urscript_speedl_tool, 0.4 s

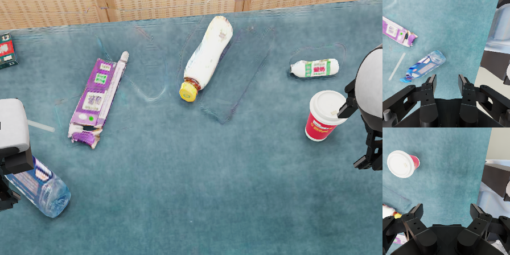R 267 622 312, -18 98 -1, 13 1 -99, 85. L -282 608 230, 0 100 8, 29 8 -95, 40. Camera 897, 0 88 47, 100 0 0

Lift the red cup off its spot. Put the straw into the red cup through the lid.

speedl(in_tool([0.091, -0.065, 0.030, 0.00, -0.30, 0.01]), a=5) # right
rq_move(0) # right
speedl(in_tool([0.007, -0.033, 0.021, 0.13, 0.04, -0.33]), a=5) # left
rq_move(135) # left
